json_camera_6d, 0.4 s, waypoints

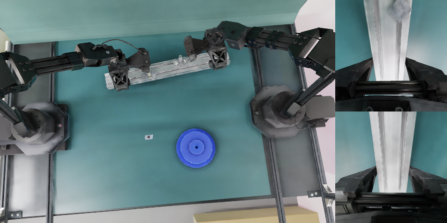R 176 -211 999, 1 21 98, -21 -95 21, 61. L -177 -136 992, 2 21 98, 21 96 -21, 61. Camera 989, -1 -21 -98
{"right": {"position": [0.176, -0.211, 0.999], "rotation": [-0.977, 0.209, -0.035, -0.211, -0.955, 0.210], "gripper": 0.061}, "left": {"position": [-0.177, -0.136, 0.992], "rotation": [0.978, -0.207, 0.027, 0.208, 0.956, -0.207], "gripper": 0.061}}

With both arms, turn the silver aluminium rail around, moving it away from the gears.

{"right": {"position": [0.176, -0.204, 1.021], "rotation": [-0.977, 0.213, -0.031, -0.215, -0.951, 0.222], "gripper": 0.020}, "left": {"position": [-0.170, -0.126, 1.009], "rotation": [0.978, -0.209, 0.019, 0.209, 0.955, -0.210], "gripper": 0.020}}
